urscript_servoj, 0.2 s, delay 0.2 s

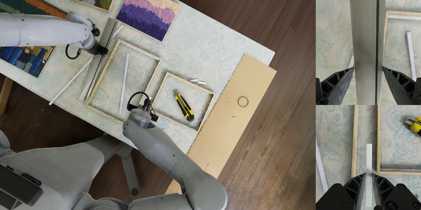R joints -11 -37 -23 -125 134 8 -62, 322 -116 67, 27 6 -96, 8 -100 -4, 9. L joints -24 -69 71 -85 -176 32 24, 442 210 78, 1 -1 -100, 14 -99 1, 54. Camera 323 -180 960, 5 2 -100, 48 -87 0
servoj([-0.1864, -0.6505, -0.4062, -2.1770, 2.3472, 0.1428, -1.0860]) # right
rq_move(227) # right
servoj([-0.4213, -1.1957, 1.2314, -1.4785, -3.0695, 0.5563, 0.4130]) # left
rq_move(87) # left

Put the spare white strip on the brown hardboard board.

servoj([-0.1504, -0.4089, -0.4574, -2.2195, 2.2586, 0.2657, -0.9923]) # right
rq_move(255) # right
servoj([-0.2419, -1.0547, 0.8185, -1.5129, -3.0971, 0.4247, 0.8139]) # left
rq_move(215) # left
